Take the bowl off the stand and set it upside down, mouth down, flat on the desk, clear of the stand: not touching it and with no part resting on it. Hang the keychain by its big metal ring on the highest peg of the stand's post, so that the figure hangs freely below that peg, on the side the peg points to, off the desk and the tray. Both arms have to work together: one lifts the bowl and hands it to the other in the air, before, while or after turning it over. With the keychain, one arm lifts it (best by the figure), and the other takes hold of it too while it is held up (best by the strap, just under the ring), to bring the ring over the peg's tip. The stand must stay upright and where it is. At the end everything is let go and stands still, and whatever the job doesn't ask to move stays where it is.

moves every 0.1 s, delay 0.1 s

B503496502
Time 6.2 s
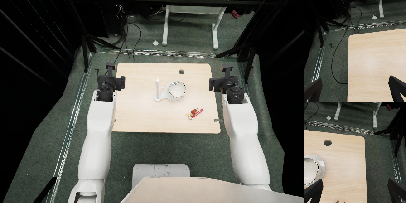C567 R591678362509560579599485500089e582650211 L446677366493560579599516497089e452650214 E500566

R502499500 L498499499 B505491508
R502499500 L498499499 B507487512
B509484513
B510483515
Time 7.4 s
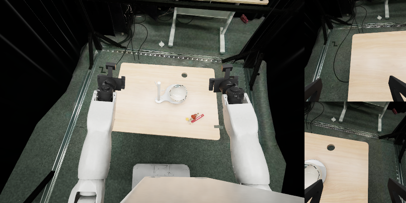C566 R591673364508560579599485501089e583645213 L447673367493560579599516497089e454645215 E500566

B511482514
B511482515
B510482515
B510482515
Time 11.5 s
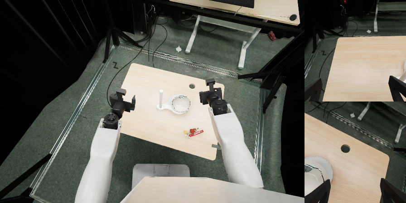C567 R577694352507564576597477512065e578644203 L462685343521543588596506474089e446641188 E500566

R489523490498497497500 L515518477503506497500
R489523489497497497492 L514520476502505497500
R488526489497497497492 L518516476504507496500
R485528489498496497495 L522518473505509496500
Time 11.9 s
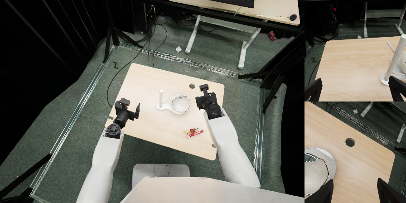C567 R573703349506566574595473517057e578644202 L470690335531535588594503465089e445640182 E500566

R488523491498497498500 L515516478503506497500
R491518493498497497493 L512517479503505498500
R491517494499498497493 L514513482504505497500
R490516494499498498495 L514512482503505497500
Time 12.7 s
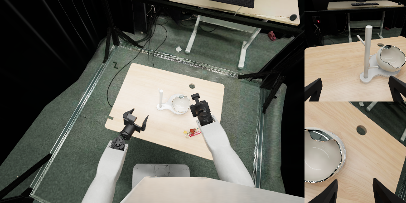C567 R567718342505570571592468524048e577644202 L481699321546524585588501452089e444638177 E500566

R495505499 L505505493501502499500
R496505499500499499500 L504506493501502499500
R495505499 L505506492
R494504500 L504505493501502499500
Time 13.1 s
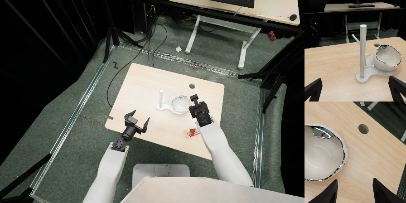C567 R566720342505570571591467525048e577644202 L483700319549521585587500450089e444638177 E500566

R495502501 L504504494
R496500501 L502503496
R497500501 L500501498
R497499501
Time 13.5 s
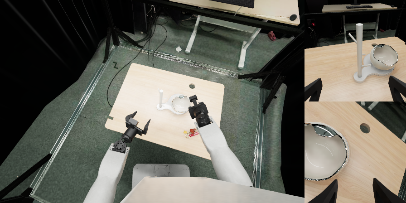C567 R565721341505570571591467525048e577644202 L484701318550520584586500448089e444638177 E500566

R497499501
R497499501
R497500501
R498499501
R498499501
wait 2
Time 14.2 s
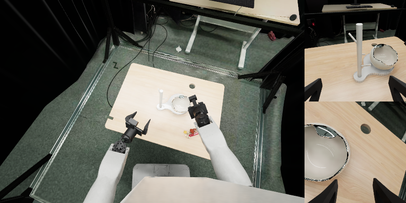C567 R564721341505570571591467526048e577644203 L484701318550520584586500448089e444638177 E500566

R499505505500498499500
R498511510
R497520518499496500493
R496524524499495500493
R497517520500497500500
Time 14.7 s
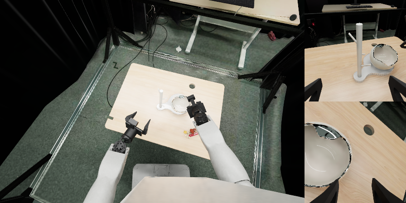C567 R563727345503570571590467529043e576644208 L484701317550520584586500448089e444638177 E500566

R498514520501497499500
R496517518500496500500
R497522515498497500500
R499514516
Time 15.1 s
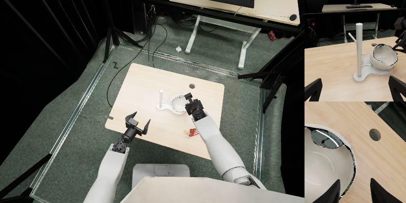C567 R562735352499570571588466534041e575644219 L484701317550520584586500448089e444638177 E500566

R498509515
R497507512
R498505507
R500505505
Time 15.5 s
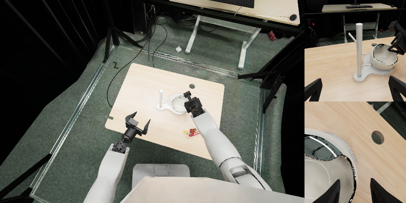C567 R561738357499570571588467535041e573643227 L484701317550520584586500448089e444638177 E500566

R500506504
R500507505
R499505506
R499503506
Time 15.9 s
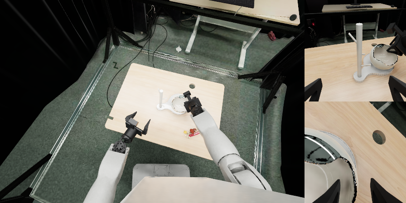C567 R562741359499571571588467535041e572642230 L484701317550520584586500448089e444638177 E500566

R499503505
R499502503
hold
R500501500500500500460
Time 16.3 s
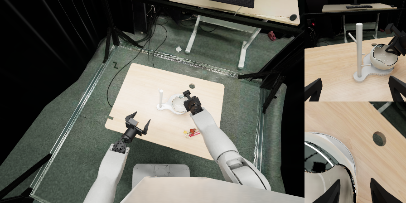C567 R562742361499571571588467535041e571641233 L484701317550520584586500448089e444638177 E500566

R500501499500500500460
R500501499500500500473
R501501499500500500490
R501501499500500500490
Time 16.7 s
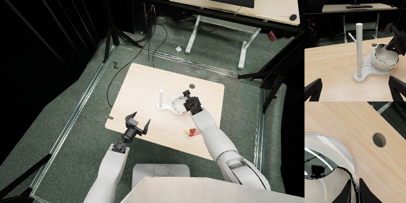C567 R561741361499570571588467535011e571641233 L484701317550520584586500448089e444638177 E500566

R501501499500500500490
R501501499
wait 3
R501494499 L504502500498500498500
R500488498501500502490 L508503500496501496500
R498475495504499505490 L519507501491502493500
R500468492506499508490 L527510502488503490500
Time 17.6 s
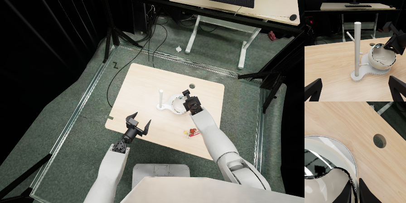C567 R560739360497570571588468535010e572642230 L485702316552522582585495448089e444638177 E500566

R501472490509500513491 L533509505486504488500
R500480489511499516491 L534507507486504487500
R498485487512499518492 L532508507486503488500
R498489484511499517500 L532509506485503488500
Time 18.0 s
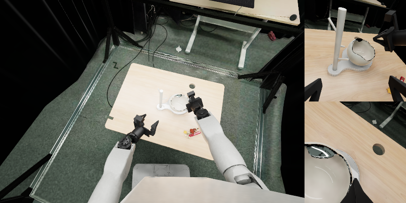C567 R559729357484558580592481533000e576644219 L497707316561529574579471447089e448640181 E500566

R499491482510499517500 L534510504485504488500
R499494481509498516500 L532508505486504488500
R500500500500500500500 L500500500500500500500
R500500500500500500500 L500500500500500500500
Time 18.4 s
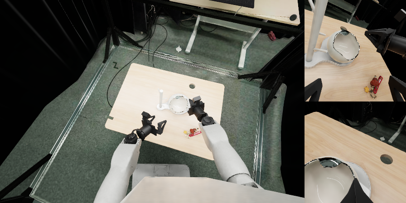C567 R558726351472543586594496533000e576644213 L509711317568533565571450451089e453642186 E500566

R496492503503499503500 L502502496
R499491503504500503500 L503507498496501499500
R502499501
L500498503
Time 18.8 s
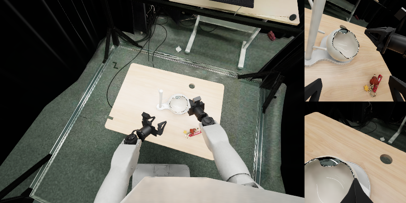C567 R558725352471541586594496534000e577644213 L509712315569534564571449451089e453642186 E500566

L500498503
R500501502498499497514 L500498503
R500503503496498494507 L500499502
R498505505494497489514
R498504509494496485508
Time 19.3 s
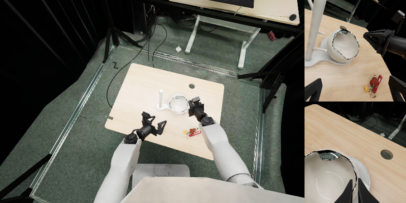C567 R557728350472548583593492535008e577644213 L509711316569533564571449451089e453642186 E500566

R498503512494495484517
R499503512493495484512
R500504511493495484518
R500504511493495484513
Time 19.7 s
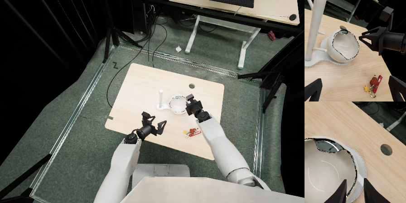C567 R556732353479562575587476543025e579643218 L509711316569534564571449451089e453642186 E500566

R499507513495497488511
R499510516497498493505
R498513515499499497500
R496511514
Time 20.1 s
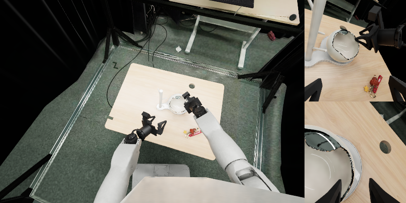C567 R558736356486570570581467549037e579642225 L509711316569534564571449451089e453642186 E500566

R493508511
R493504508
R495502507
R497503507
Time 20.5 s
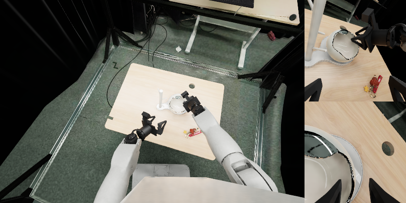C567 R557740359486570570581467549037e576642231 L509711316569534564571449451089e453642186 E500566

R497504507
R497505507
R498503504
R498503503
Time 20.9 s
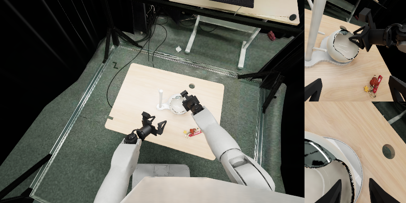C567 R556741362486570570581467549037e575641235 L509711316569534564571449451089e453642186 E500566

R498503503
R498503502
R498501501
hold
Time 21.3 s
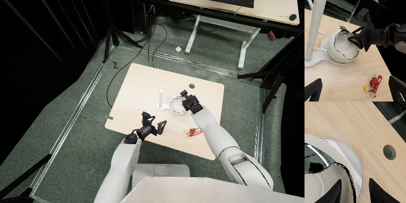C567 R556742363486570570581467549037e574640237 L509711316569534564571449451089e453642186 E500566

hold
hold
R500500501500500500462
R500500501500500500462
R500499501500500500476
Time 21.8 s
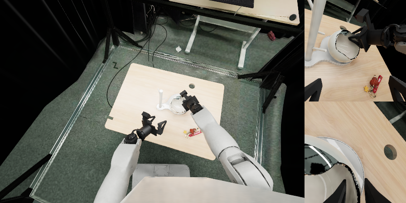C567 R556742362486570570581467549019e574640237 L509711316569534564571449451089e453642186 E500566

R500499501500500500488
R500499501500500500488
R500499501500500500488
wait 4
R500494499501500501490
R500488498501500502490
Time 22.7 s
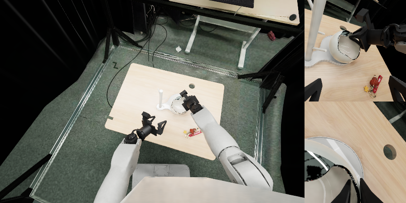C567 R556742362487570570581467549013e574641236 L509711316569534564571449451089e453642186 E500566

R498475496504500506490
R501467492505502509490
R504473488507503514490
R503483485509502517490
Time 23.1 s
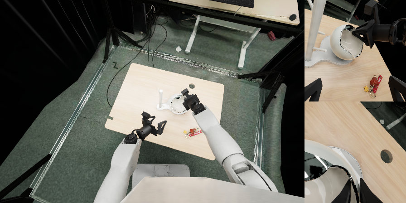C567 R555733361481565573584472547012e577642228 L509711316569534564571449451089e453642186 E500566

R502489482510502519490
R502490480510502519490
R501488482510502519490 L504501501498500498500
R501488482509502519490 L509502502496501496500
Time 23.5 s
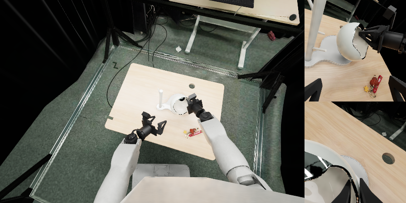C567 R556729354469549581590488541012e578643218 L509712316569534564571449451089e454642186 E500566

R502487486509503517490 L516503505494501494500
R500488489508503514490 L517504506493501493500
R498491491506502511490 L517503505493501493500
R497493494505501508490 L512501503495501496500
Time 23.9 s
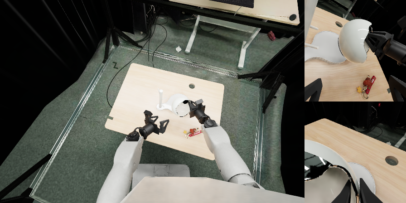C567 R557725349463533587592503538012e577644213 L514713317572534560566440455089e456643190 E500566

R499492495505501508490 L508501502497501497500
R501491495505501509490 L506501502498501498500
R501491495505502509490 L505502502498500498500
R501493494505502508490 L505501502498500498500
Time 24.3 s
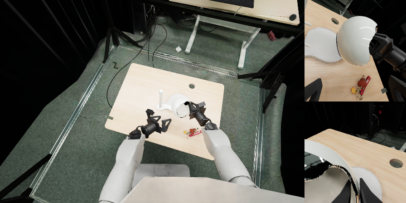C567 R557723346461525589592511538012e576644211 L517714318574534558563436457089e458643192 E500566

R499494495504501506490 L505501501
R499494495504501506490 L503501500
R501493496504501507490
R501494498503501505490
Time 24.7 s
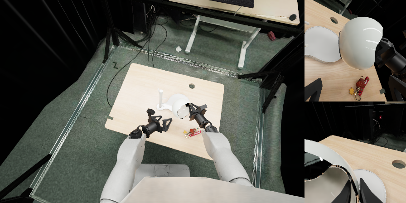C567 R557722344460518590591517537012e575644210 L518714318575534557562434458089e459643193 E500566

R500496500
R500495501
R500495501
R500496501
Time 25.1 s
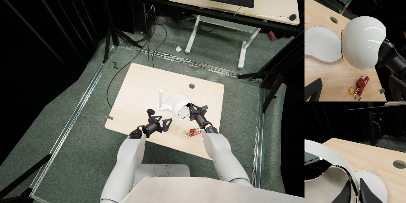C567 R557722343460516590591519537012e574644210 L518714318575534557562434458089e459643193 E500566

hold
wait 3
L506501505
L513503509499500500500
L523505517
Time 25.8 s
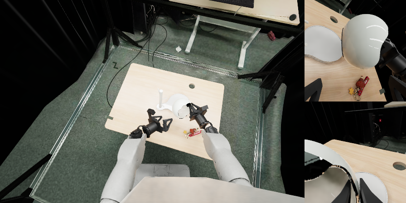C567 R557721344460515591591519537012e574644210 L519715318575534557562434458089e460643194 E500566

L528506520499501500500
L522504517
L517503515
L513506512e501501517
